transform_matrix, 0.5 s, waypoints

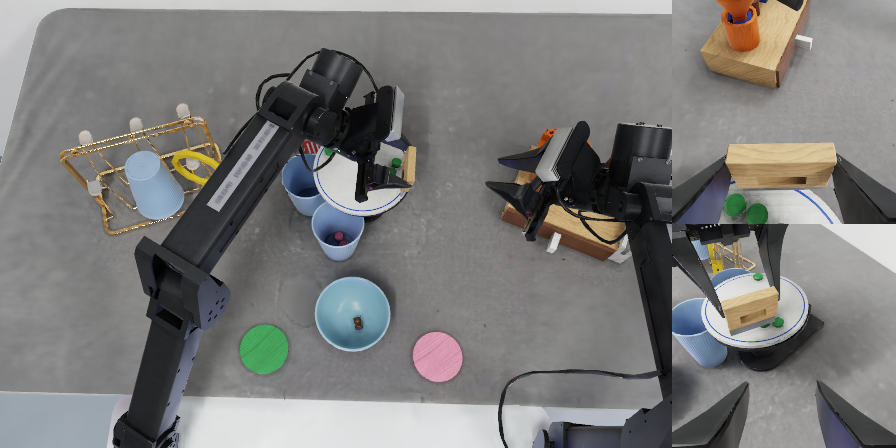R 375 -202 229, 42 76 -50, 87 -49 0, 39. L 405 -71 193, -6 -76 -65, -100 8 -1, 58. Camera -2 2 976, 37 3 -93, 2 -100 -2
right matrix: 0.249 0.872 0.421 0.375 0.435 -0.489 0.756 -0.202 0.865 -0.005 -0.501 0.229; gripper: 0.039
left matrix: -0.057 -0.997 -0.059 0.405 -0.645 0.081 -0.760 -0.071 0.762 -0.005 -0.648 0.193; gripper: 0.058

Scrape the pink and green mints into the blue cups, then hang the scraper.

right matrix: 0.248 0.873 0.420 0.375 0.438 -0.488 0.755 -0.202 0.864 -0.003 -0.503 0.229; gripper: 0.040
left matrix: -0.055 -0.997 -0.062 0.405 -0.645 0.082 -0.760 -0.067 0.762 -0.002 -0.647 0.176; gripper: 0.016
